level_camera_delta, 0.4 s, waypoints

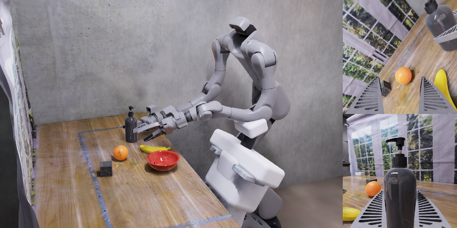R -238 757 1832, -70 1 -72, -72 0 70, 79. L -147 718 1644, -92 37 -11, 20 71 67, 105. Camera 838, 0 34 94, 100 0 0

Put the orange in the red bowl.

R501504499500500498462 L480522494582450500501
